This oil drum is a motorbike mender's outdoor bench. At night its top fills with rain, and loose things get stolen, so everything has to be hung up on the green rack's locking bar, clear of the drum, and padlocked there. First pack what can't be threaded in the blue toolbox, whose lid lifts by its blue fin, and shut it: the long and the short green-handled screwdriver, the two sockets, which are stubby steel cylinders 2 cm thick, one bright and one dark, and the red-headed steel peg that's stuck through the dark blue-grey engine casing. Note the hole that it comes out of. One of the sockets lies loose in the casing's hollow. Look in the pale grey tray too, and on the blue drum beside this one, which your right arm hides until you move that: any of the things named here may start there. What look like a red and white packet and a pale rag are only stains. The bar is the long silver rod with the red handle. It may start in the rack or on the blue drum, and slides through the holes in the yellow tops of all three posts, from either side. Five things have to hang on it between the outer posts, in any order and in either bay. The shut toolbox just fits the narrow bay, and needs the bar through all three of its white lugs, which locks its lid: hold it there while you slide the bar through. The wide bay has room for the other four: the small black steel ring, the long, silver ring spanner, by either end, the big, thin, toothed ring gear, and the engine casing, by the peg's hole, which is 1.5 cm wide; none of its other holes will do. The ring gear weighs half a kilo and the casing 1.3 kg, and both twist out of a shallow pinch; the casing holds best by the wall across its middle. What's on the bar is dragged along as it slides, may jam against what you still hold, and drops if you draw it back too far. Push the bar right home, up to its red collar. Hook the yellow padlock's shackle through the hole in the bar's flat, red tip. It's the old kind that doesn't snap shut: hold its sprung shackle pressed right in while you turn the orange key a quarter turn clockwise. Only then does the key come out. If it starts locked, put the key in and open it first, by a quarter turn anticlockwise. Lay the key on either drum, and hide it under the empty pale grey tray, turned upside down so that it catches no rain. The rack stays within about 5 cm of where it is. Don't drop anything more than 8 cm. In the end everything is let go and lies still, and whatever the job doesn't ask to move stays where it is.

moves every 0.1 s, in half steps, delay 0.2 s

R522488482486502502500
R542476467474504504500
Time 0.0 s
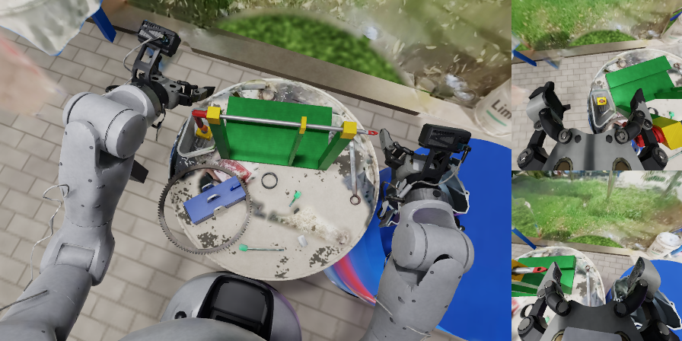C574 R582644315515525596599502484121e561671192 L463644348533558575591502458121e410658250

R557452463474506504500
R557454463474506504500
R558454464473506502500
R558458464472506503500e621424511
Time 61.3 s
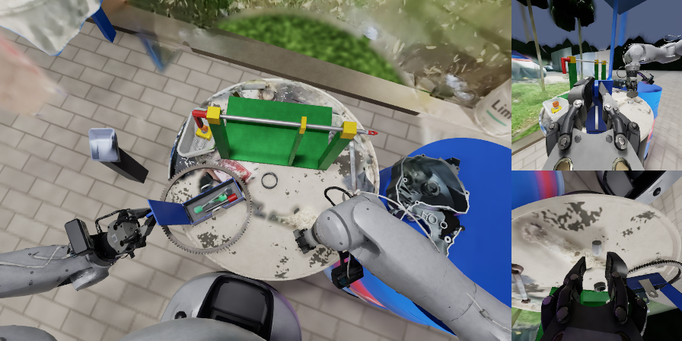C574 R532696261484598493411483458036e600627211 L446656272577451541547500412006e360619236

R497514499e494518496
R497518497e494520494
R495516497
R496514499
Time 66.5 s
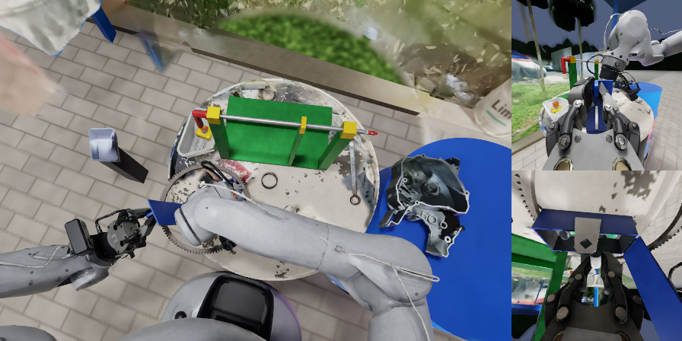C574 R467688286480594528418499443018e554632243 L446656272577451541547500412006e360619236

R499516498
R499516498
R500516500
R500516500
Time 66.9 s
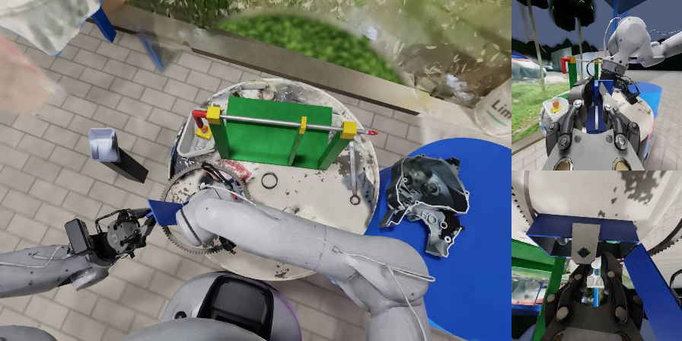C574 R467691286480594528418499443018e554633242 L446656272577451541547500412006e360619236

R500512500
R500506500
hold
hold
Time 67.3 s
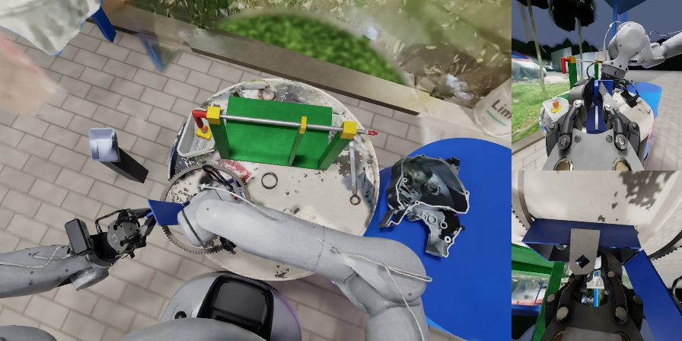C574 R467693286480594528418499443018e554634242 L446656272577451541547500412006e360619236

hold
R500500500500502500514
R500500500500502500509
R498500501500500500506
R497500499
hold
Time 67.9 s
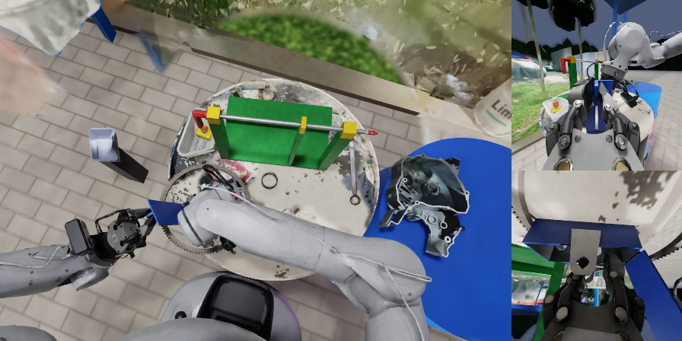C574 R467693286480594528418499443026e554634242 L446656272577451541547500412006e360619236

hold
R499470498
R499440498
R497422505
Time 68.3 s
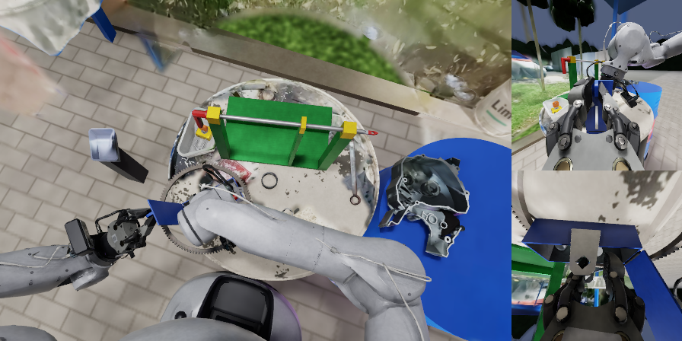C574 R467692285480594527418499443026e554633242 L446656272577451541547500412006e360619236

R497422505
R528450503504490499500
R558476504504480501500
R580494506504480501500
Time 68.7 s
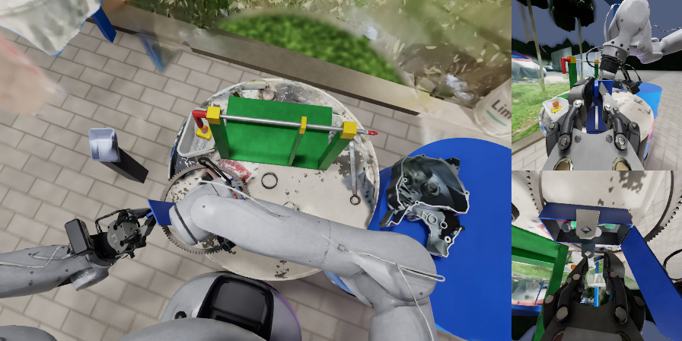C574 R468678286479594528420500440026e557628243 L446656272577451541547500412006e360619236

R553496508503490501500
R552498504502488499500
R562496503504480499500e562488476
R578494506504480499500
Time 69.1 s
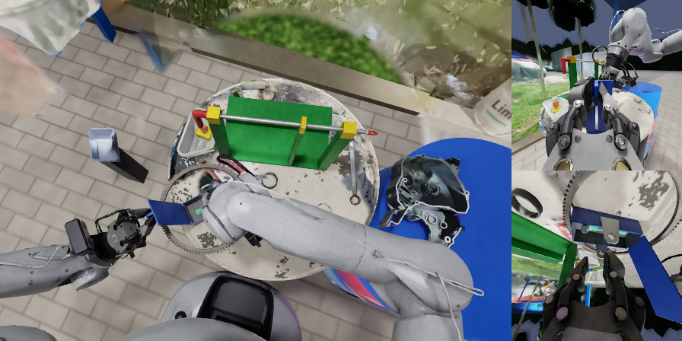C574 R479678286475593527429501430026e569626240 L446656272577451541547500412006e360619236

R552496506502488499500
R552496506503488501500
R562494503504480501500
R580494508504480499500
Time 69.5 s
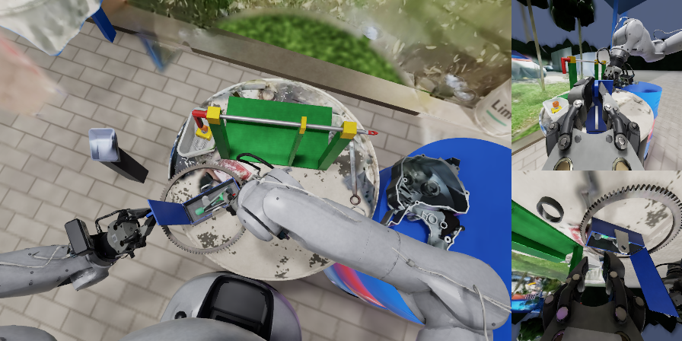C574 R490677286471593525439502421026e579625235 L446656272577451541547500412006e360619236

R552496506502490499500
R552494506503490501500e534504468
R561494501504480501500e540504460
R580496506504480501500
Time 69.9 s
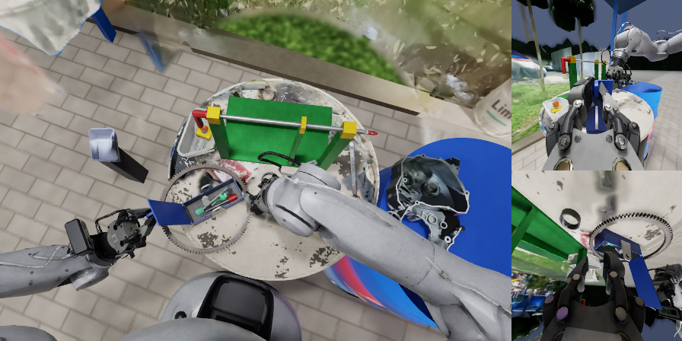C574 R502676287468592523451504413026e588624228 L446656272577451541547500412006e360619236

R552498504502490499500
R552498506502490499500
R562494503503480501500
R583494509504482501500
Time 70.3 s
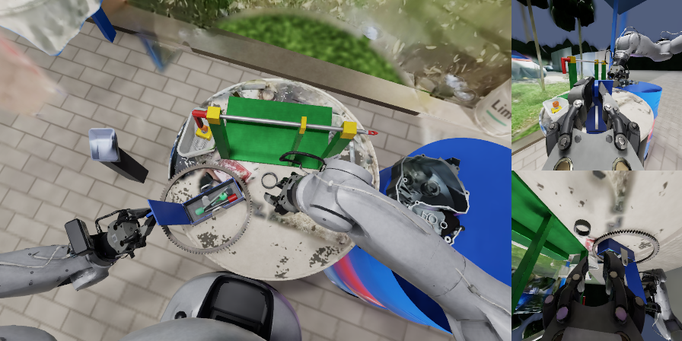C574 R513676287465591520463506407026e595623221 L446656272577451541547500412006e360619236

R555494507504492499500
R554496505501492497500
R562494503502482499500
R580492508504484499500
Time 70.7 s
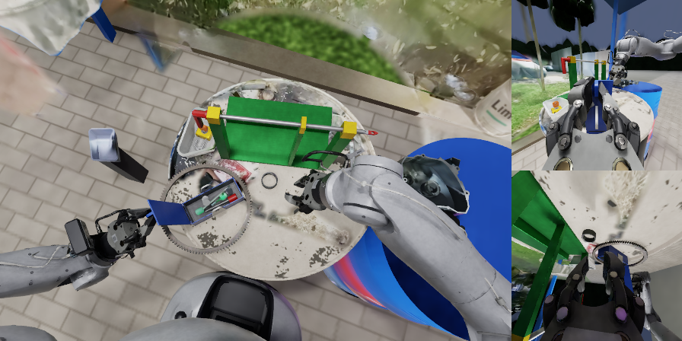C574 R525676287463591517475508404026e599621215 L446656272577451541547500412006e360619236

R552494506502494499500
R552494504499496498500
R563494499499490496500
R578494502500492494500
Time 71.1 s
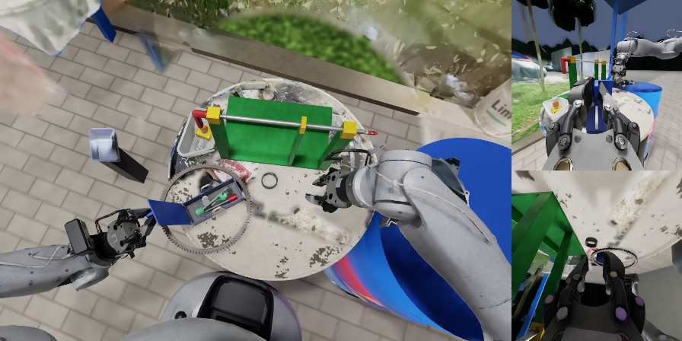C574 R536675287462591514485508402026e603619211 L446656272577451541547500412006e360619236

R549494503
R549492501499500496500
R562492497498498494500
R579494497498500492500
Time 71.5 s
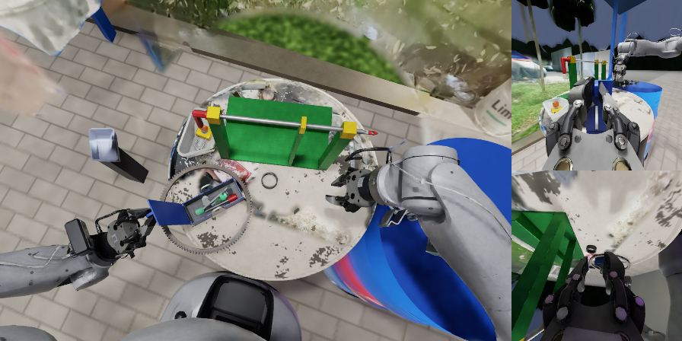C574 R548674287464593511490508401026e605615209 L446656272577451541547500412006e360619236

R550496499e513406496
R568492497496502489500e502380499
R581488497496504487500
R589488496497504484500
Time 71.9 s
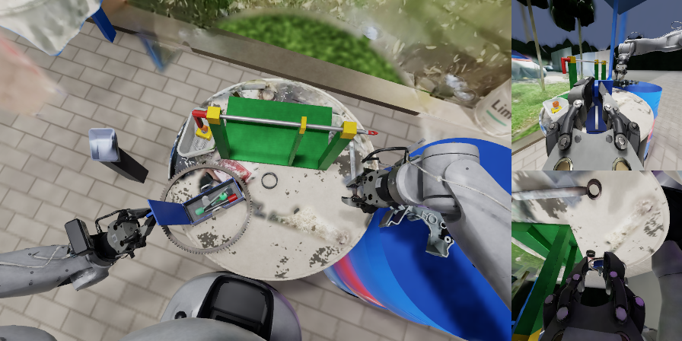C574 R558675286466594508490505401026e606602207 L446656272577451541547500412006e360619236

R559488500498502488500
R556490499497502490500e471424514
R566492495495500491500
R587490497495502485500
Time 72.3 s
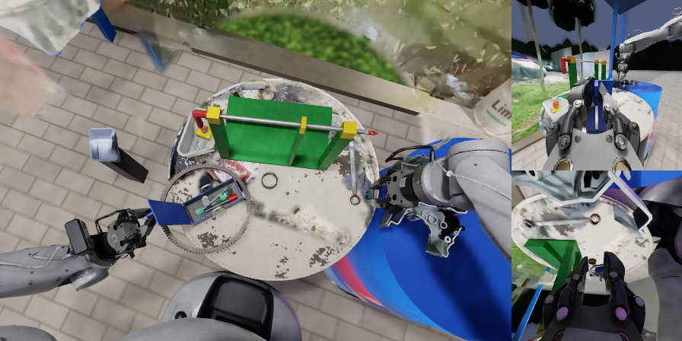C574 R570674285471595506489503401026e602584209 L446656272577451541547500412006e360619236

R554492499498502488500
R551494496497502490500
R561494495495502491500
R580492495496502487500
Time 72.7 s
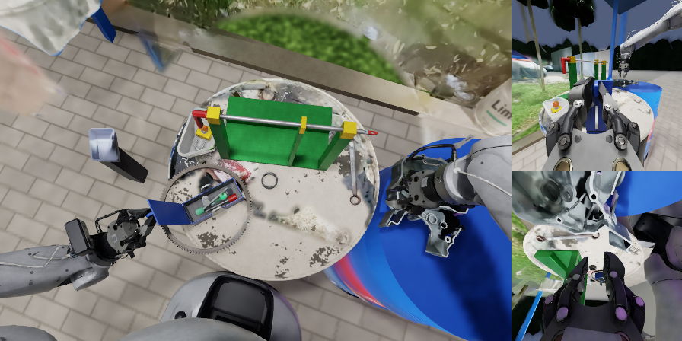C574 R582673284477597504489501401026e596573212 L446656272577451541547500412006e360619236

R551492496497502490500
R549494497497502490500e473482519
R558494496495502491500e472486524
R566494495496502489500
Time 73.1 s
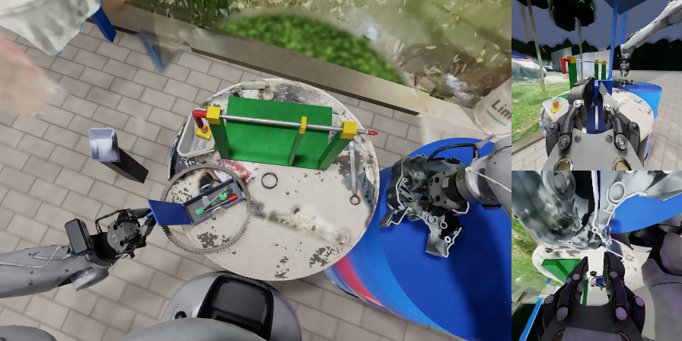C574 R594672282483598501487499401026e592569215 L446656272577451541547500412006e360619236

R551496496498502492500
R536506495496502495500e481500521
R530514496496500495500e477502526
R524514496
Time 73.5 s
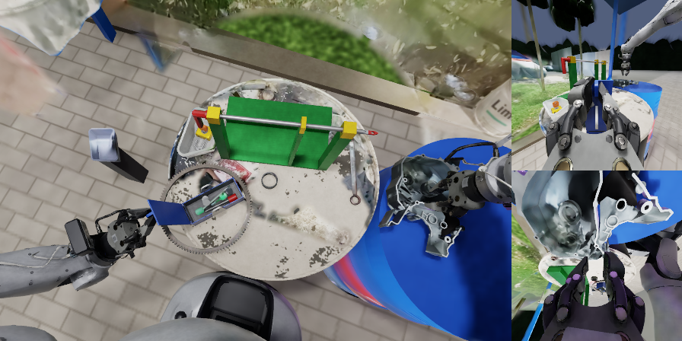C574 R605671282488599499486497401026e589568218 L446656272577451541547500412006e360619236

R520512498499500496500
R516510499e480500521
R514510498499502498500e474498525
R518508496496500495500
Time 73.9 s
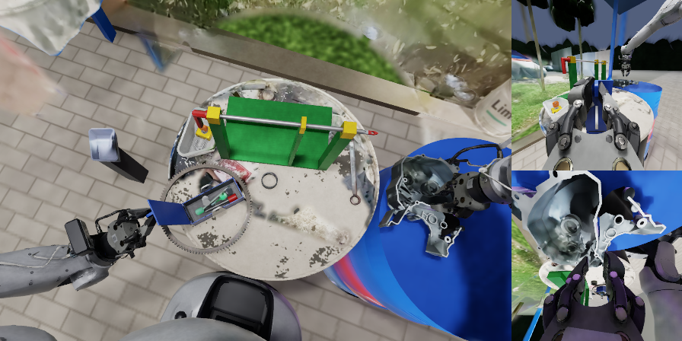C574 R608674281489599499486497401026e586569222 L446656272577451541547500412006e360619236

R515508499
R512506498499500498500
R506504498e480498517
Re480498515
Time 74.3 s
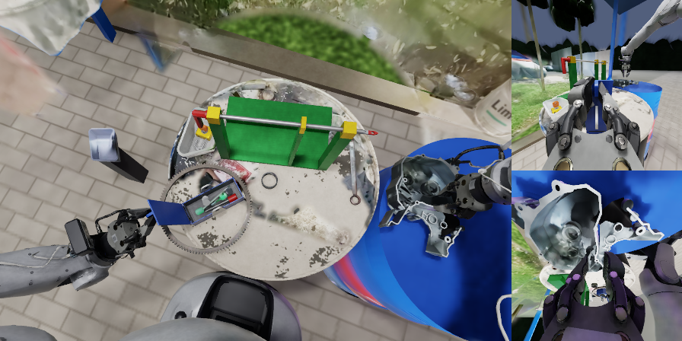C574 R611675281491600497486495401026e583570225 L446656272577451541547500412006e360619236

R504500499
hold
hold
hold
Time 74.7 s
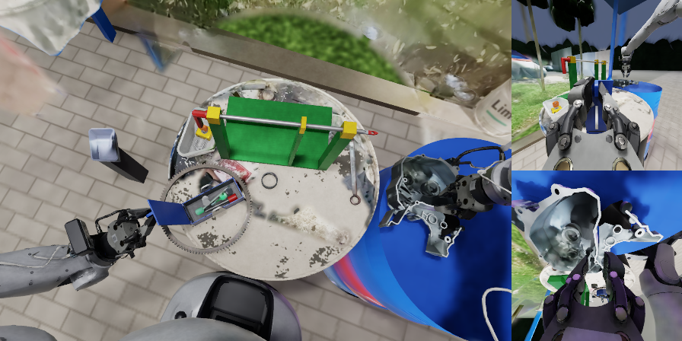C574 R611676280492600497486496401026e581570227 L446656272577451541547500412006e359617235

R501500502500500500494 L518496511492500515495
R501500502500500500494 L536492520486500528495
L539492523483500533495
Re475496519 L539496523483500533495
Re469496523 L539500523483500533495
R505500496 L542502524481498533495
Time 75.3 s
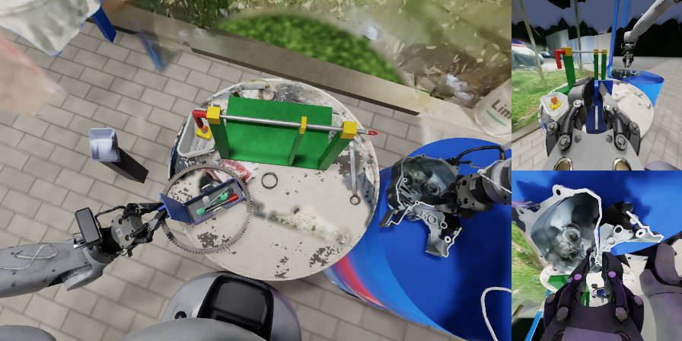C574 R611676281490599498485496401021e580570227 L455655277585473545547500412006e357608235

L542506524482498535495
L539508523483500533495
Re479500513 L537510522483500533495
Re474500517 L537514522483500533495
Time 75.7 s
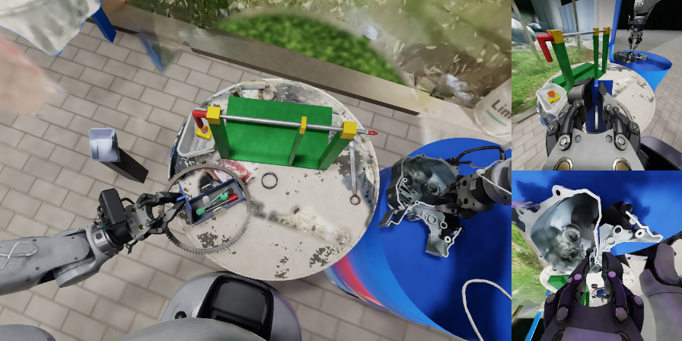C574 R611676281492600497486495401021e577569230 L464656282588501547547500412006e356599234

R503500497 L537516522483500533495
L537518522483500533495
L534522521483500533495
Re483502512 L534524521483500533495
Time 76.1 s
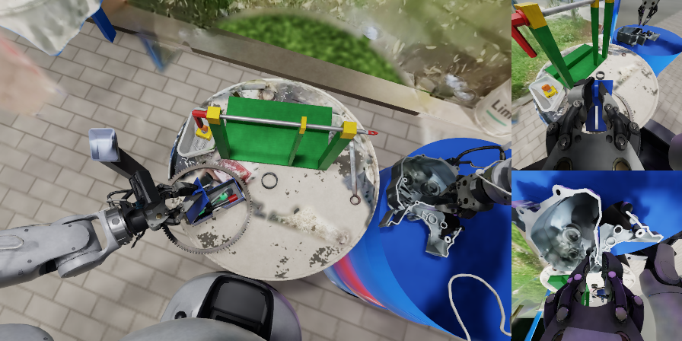C574 R611676281492600497486496401021e574570232 L472660286585528545547500412006e356599235

Re479502513 L532526521483500531495
R503502497 L533524519485500530495
L533524519486500530495
L533524519486500528495
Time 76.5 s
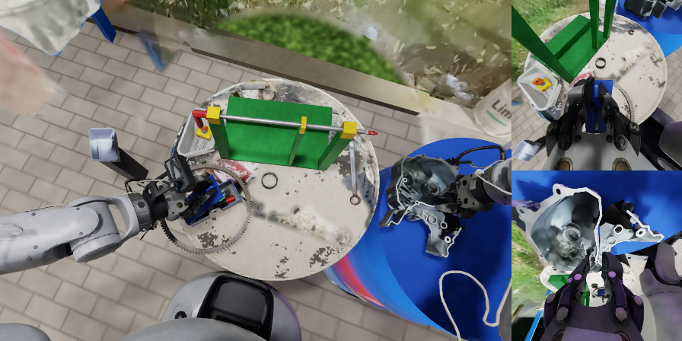C574 R611676281492600497486496401021e572570233 L478668289574555539547500412006e360608241

L533526519486500528495
Re483502512 L533526517486500528495
R499510498e482508514 L530528515486500528495
R503522495499500496500 L528530516486500528495e573550556
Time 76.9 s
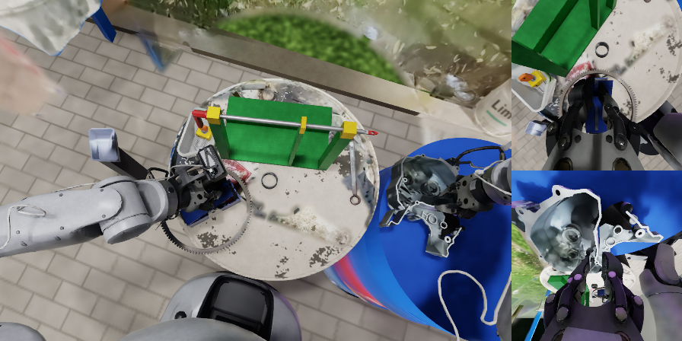C574 R611676281491600497485496401021e571571234 L482676292558575531547500412006e370620252

R501528496 L526530515486500528495e574542552
R499526496 L523526512487500523495
R499520496 L516516510492500515495
R497518499 L511514509494500513495
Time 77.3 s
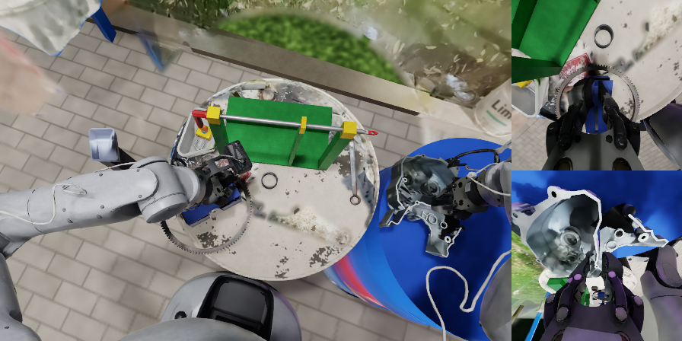C574 R611680280492600497485496401021e570573236 L486684293540589521547499412006e382628262

R497518499 L508514506494500513495
R499516498 L508512506495500512495
R499512498e490510509 L508506506498500507495
R500512500e489510510 L508506506498500507495e517482520
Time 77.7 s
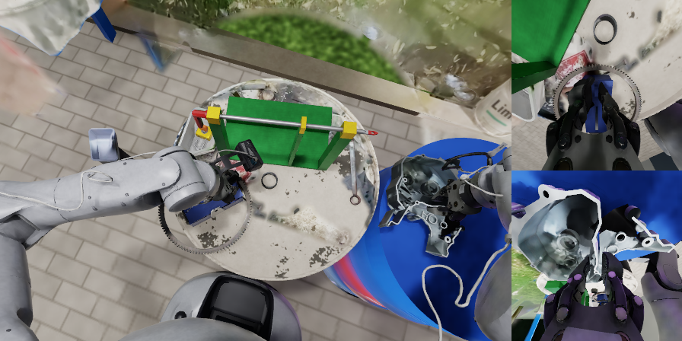C574 R611683280492600497485496401021e570575237 L486689294530594516547499412006e390629267

R501514497 L506508504496500508495e518476524
R499514498 L504506505498500507495
R500514500 L504506505498500507495
R500508500 L504504505
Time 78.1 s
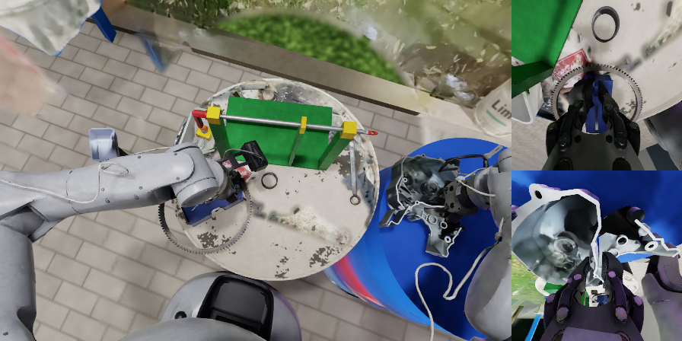C574 R611686280492600497485496401021e569577238 L487691294525596513547499412006e394628270

L503502503e506490506
Le502490506
hold
hold
